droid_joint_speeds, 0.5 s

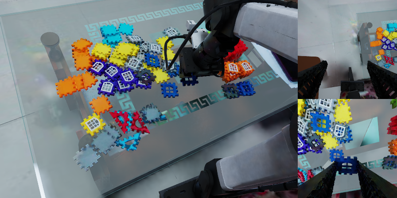R joints -16 92 60 -48 -3 -7, 299 -308 74, 18 -1 -98, -17 -99 -2, 47. L joints 11 76 98 -83 5 11, 274 272 318, 49 1 -87, -1 -100 -2, 94. Camera 44 -6 543, 39 -30 -87, -34 -93 16

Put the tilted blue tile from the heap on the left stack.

[-0.71, 0.38, 0.39, -0.23, 0.10, -0.61, 0.60, 0.00, 0.00, 0.00, 0.00, 0.00, 0.00, 0.00]
